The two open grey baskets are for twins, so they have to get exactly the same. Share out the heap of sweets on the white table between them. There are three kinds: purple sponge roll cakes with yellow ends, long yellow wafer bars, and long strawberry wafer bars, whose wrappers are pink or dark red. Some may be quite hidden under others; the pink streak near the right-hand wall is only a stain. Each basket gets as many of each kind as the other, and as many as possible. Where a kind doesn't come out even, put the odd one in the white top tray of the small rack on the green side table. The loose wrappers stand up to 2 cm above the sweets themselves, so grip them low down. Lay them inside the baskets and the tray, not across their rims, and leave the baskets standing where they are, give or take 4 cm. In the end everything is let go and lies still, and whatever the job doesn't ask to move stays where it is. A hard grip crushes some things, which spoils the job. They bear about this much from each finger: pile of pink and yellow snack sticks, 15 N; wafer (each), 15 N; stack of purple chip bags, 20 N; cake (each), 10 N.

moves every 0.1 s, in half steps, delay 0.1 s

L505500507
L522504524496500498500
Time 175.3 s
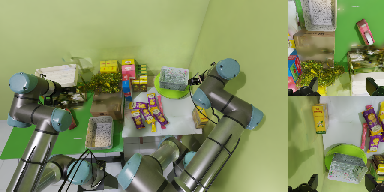C555 R573665386501587549400503497087 L388667377497587549400500494088

L550508551490502495500
L585514584483502490500
L626526614475502488500
L666542642469502487500
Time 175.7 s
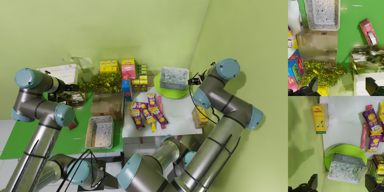C555 R573665386501587549400503497087 L393668382499589546400501495088

L706564661463502487500
L671556628469502491500
L699578633467500491500
L727604633463500493500
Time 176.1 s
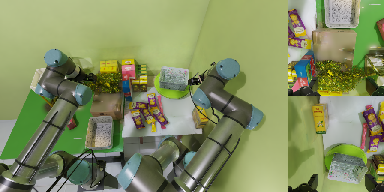C555 R573665386501587549400503497087 L414674399504594533400506495088

L687588603468498495500
L723618605464498497500
L666592573474498498500
L704624575468498501500
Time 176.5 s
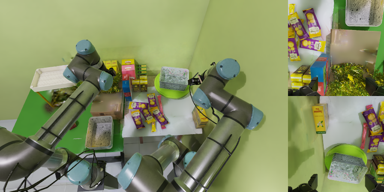C555 R573665386501587549400503497087 L441687415506598518401508493088

L739658570464496503500
L698634554470498503500
L723664544467496505500
L664624527476496504500
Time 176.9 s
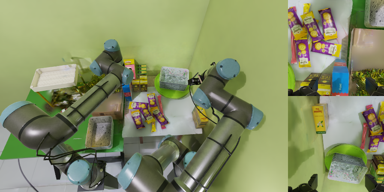C555 R573665386501587549400503497087 L466703423505600505401506491088

L685652517473496508500
L696672506471496509500
L659642500477496508500
L664654491477496510500
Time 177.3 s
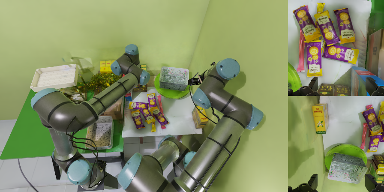C555 R573665386501587549400503497087 L485718425503600495401502489088

L650652484479496510500
L637642478481496510500
L608616480483496509500
L574580485489498505500
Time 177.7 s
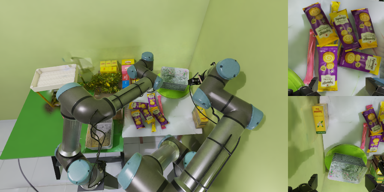C555 R573665386501587549400503497087 L503736423499599486401497488088

L545548490494498503500
L525526494
L512512497
L506506499
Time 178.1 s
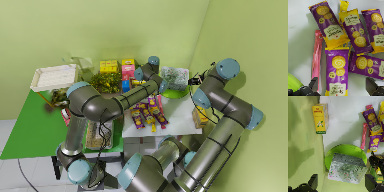C555 R573665386501587549400503497087 L510744422497598483401495487088

L504502500
hold
hold
hold
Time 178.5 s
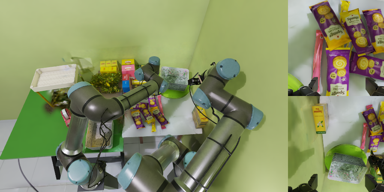C555 R573665386501587549400503497087 L511744422497598482401495487088

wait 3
L498510500
L500520500
L500530502
L500540502
L500542504502502498500
L500544504
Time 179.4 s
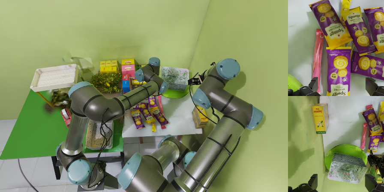C555 R573665386501587549400503497087 L511747422497598483401495487088

L500544504
L500546504
L498546504
L498546504
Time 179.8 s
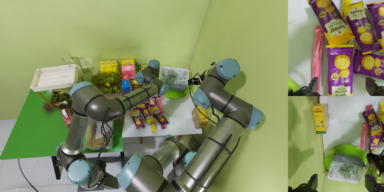C555 R573665386501587549400503497087 L511753423498599483401496487088

L498546502
L498546502
L498546502
L498544500
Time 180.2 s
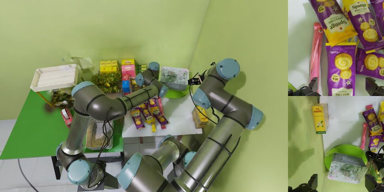C555 R573665386501587549400503497087 L511757423498599483401496488088

L496544500
L496544500
L496534500500500500465
L498526500500500500465
